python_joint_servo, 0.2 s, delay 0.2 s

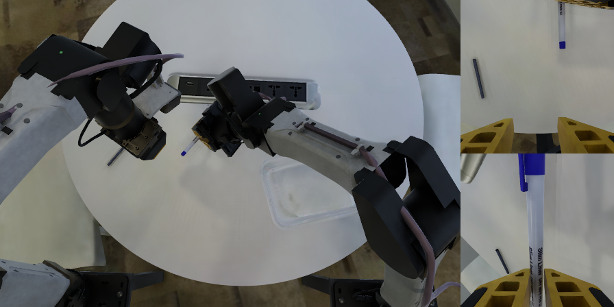R joints 42 119 80 -18 -20 85, 335 70 54, 15 61 -78, -55 -60 -58, 8. L joints -27 96 89 -80 2 7, 275 163 168, 2 -5 -100, -57 -82 2, 33. Camera 71 -8 725, 31 2 -95, 3 -100 -1
right.servo_j([0.724, 2.078, 1.393, -0.306, -0.357, 1.481])
right.gripper.move(0.008)
left.servo_j([-0.478, 1.683, 1.546, -1.391, 0.037, 0.130])
left.gripper.move(0.033)

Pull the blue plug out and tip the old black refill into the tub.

right.servo_j([0.684, 1.996, 1.271, -0.068, -0.455, 1.609])
right.gripper.move(0.000)
left.servo_j([-0.550, 1.754, 1.598, -1.373, 0.015, 0.038])
left.gripper.move(0.030)
